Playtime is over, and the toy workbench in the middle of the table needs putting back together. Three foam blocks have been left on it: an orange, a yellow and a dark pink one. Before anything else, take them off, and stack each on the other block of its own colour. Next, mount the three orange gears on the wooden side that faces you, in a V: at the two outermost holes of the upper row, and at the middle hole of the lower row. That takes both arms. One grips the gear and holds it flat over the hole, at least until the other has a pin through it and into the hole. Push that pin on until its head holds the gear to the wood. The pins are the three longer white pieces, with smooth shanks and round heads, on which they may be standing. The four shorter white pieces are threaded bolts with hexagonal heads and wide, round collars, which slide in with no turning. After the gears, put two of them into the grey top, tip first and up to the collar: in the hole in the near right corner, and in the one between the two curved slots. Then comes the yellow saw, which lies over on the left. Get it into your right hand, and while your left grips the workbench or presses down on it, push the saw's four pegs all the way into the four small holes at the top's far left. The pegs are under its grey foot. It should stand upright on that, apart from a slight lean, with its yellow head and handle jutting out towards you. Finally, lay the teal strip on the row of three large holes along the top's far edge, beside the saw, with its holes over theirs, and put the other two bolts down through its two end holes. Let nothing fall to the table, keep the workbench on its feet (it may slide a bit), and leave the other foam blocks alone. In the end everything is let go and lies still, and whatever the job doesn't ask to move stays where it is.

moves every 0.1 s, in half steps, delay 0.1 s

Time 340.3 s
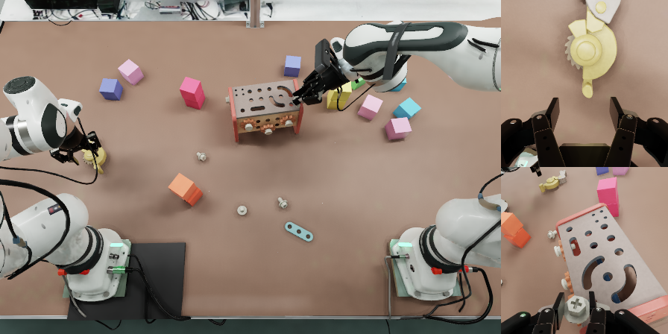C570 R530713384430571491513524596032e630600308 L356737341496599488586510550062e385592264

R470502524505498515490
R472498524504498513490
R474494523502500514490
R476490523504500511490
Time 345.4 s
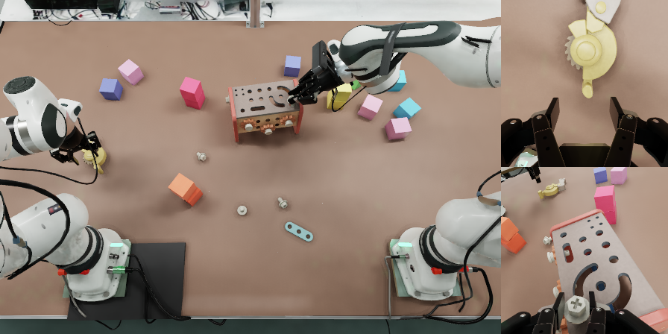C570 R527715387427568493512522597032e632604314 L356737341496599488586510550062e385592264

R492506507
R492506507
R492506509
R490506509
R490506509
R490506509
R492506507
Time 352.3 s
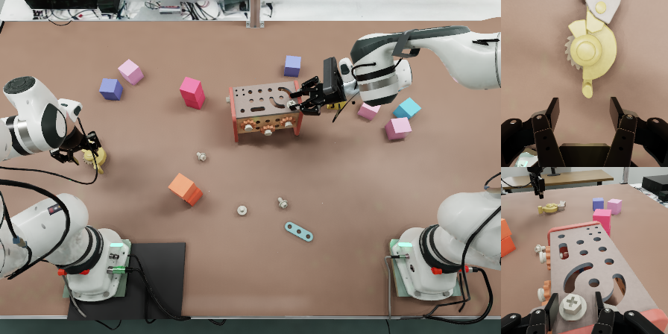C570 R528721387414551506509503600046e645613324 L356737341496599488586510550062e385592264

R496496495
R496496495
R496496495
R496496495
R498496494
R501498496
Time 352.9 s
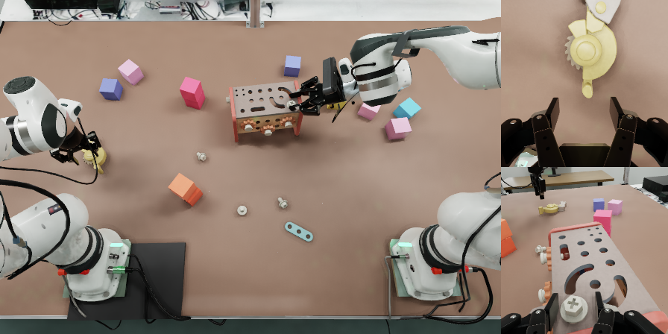C570 R527721387414551506509503600046e645613324 L356737341496599488586510550062e385592264

hold
hold
hold
hold
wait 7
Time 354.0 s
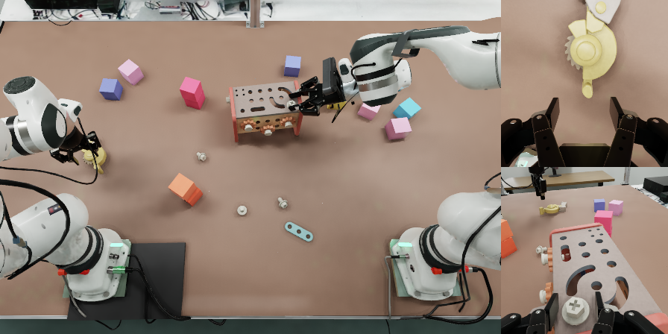C570 R527721386414551506509503600046e645612323 L356737341496599488586510550062e385592264

hold
hold
hold
hold
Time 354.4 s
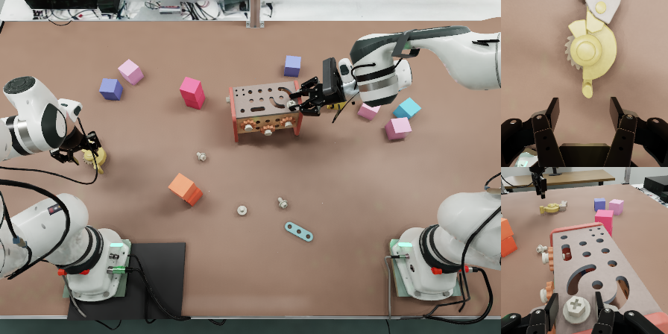C570 R527721386414552506508503600046e645611322 L356737341496599488586510550062e385592264

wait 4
R504470492499498498500
R510442484
R493436465501492496500
R475442443501490491500
R463462432500488487500
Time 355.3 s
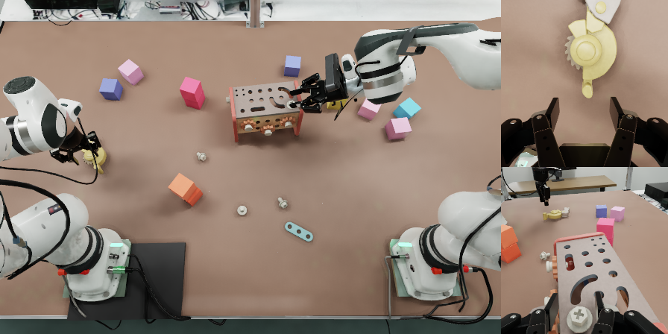C570 R526713384413550504506503600046e643607318 L356737341496599488586510550062e385592264

R449480426500486487500
R441488429500486487500
R434492433501486489500
R428494433501486491500
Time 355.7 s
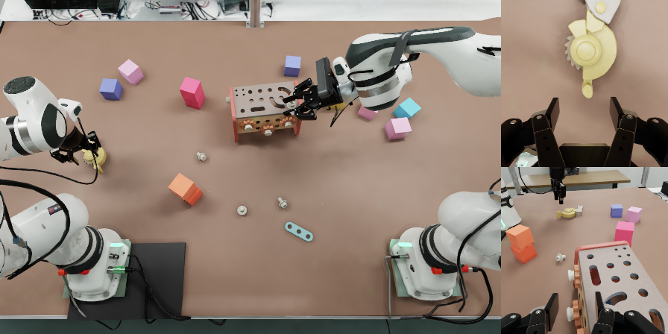C570 R518710372415553497499503600046e638603312 L356737341496599488586510550062e385592264

R427496436503486491500
R427496437503486491500
R427498437503484491500
R428500439503482491500
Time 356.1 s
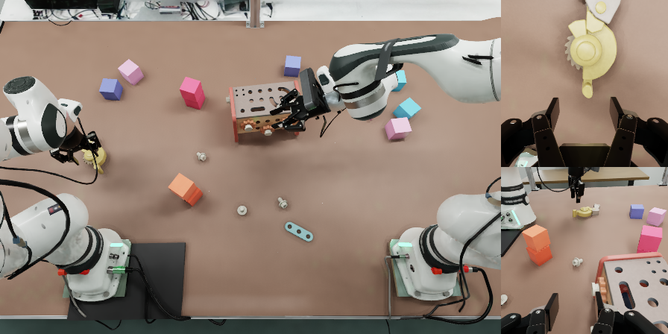C570 R509710362417555491492503600046e633602312 L356737341496599488586510550062e385592264

R426500442506482492500
R429506443504480492500
R431514443504478492500
R433520444503476495500
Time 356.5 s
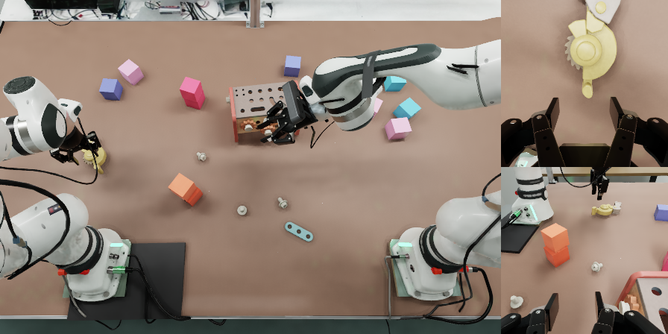C570 R499712349421559482479502598046e627603312 L356737341496599488586510550062e385592264

R437526441501474497500
R437532436499472498500
R437536434498470501500
R436542432495468504500
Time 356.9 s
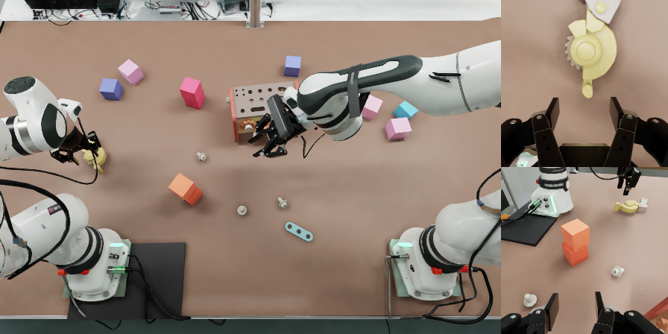C570 R493716338427562473465501594046e622604313 L356737341496599488586510550062e385592264

R435544431493468504500
R436546432493468504500
R445556434492468507500
R454566435492466509500
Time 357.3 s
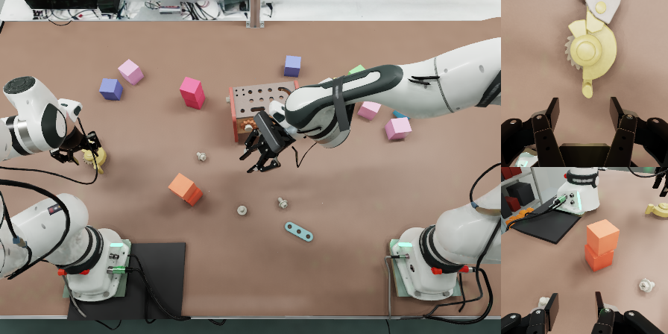C570 R489720327432562461452501588046e618608317 L356737341496599488586510550062e385592264

R465566444492468509500
R483576455491466511500
R499584465492466515500
R507586470492468515500
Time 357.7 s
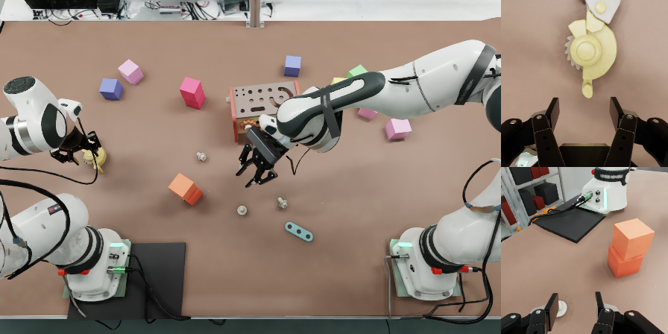C570 R488730317439559447437504577046e614616325 L356737341496599488586510550062e385592264

R502570480495476512500
R499562485495480512500
R498554488497484511500
R500550487499484511500
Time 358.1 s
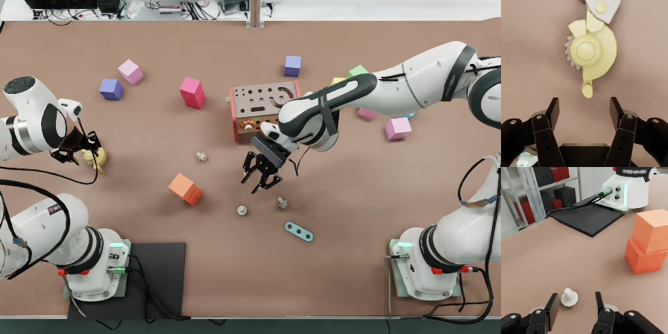C570 R492738315442554439430504571046e614622331 L356737341496599488586510550062e385592264

R503548489499486509500
R501544489499486509500
R497540490499488509500
R495538491499488509500
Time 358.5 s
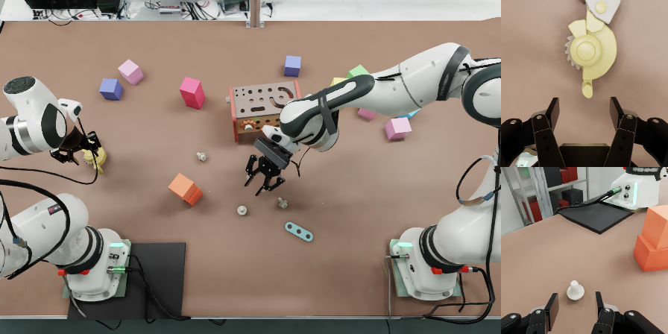C570 R494741314443553437427503568046e614625333 L356737341496599488586510550062e385592264

R495538491500490506500
R495538491500490506500
R495536491500490506500
R493532492500490506500
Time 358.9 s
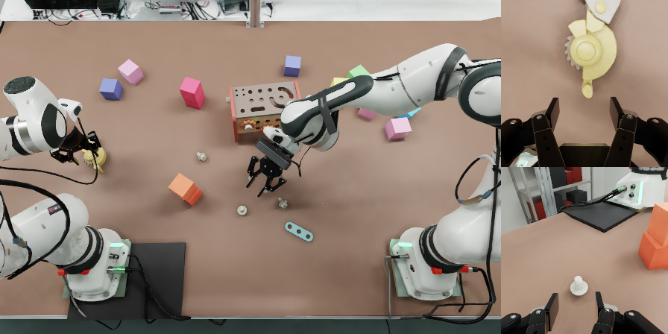C570 R496744314445551434425502566046e615627335 L356737341496599488586510550062e385592264

R489528493500492506500
R487526494500494506500
R485526494502494506500
R487524492502494506500
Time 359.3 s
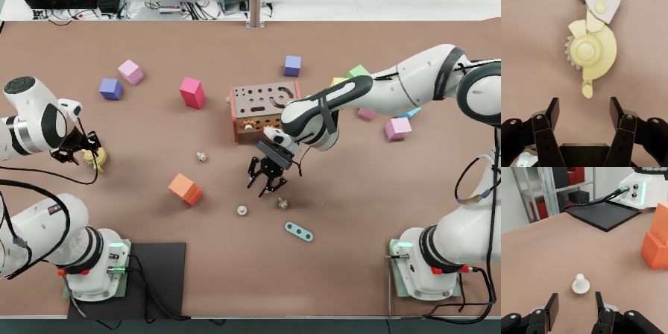C570 R497744314445551434424502565046e615628335 L356737341496599488586510550062e385592264

R487524494501494504500
R485522492
R487520494
R490514495
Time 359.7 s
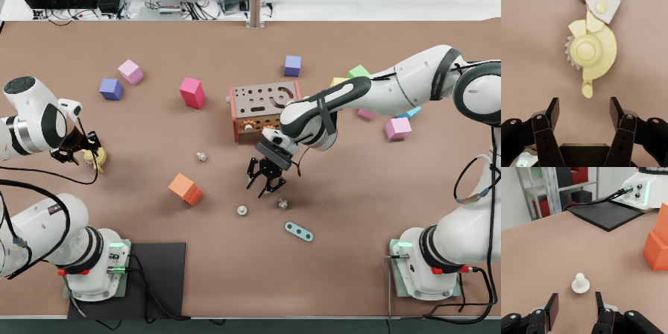C570 R496746313446551433422501563046e614630336 L356737341496599488586510550062e385592264

R496508499
hold
R503498503
R504496501
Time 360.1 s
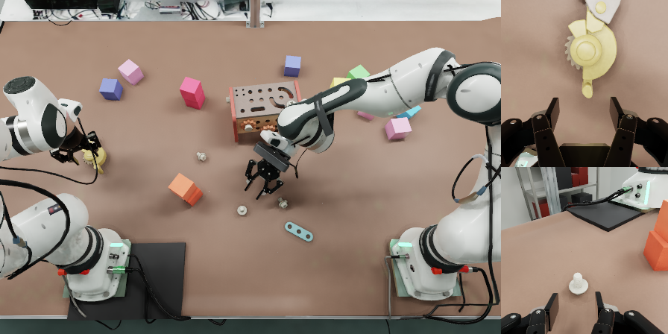C570 R494748313446549432422501563046e614633338 L356737341496599488586510550062e385592264

R504496501
R506496498
R506496498
R506496498
R506496498
R506496498
R506496498
R505498496
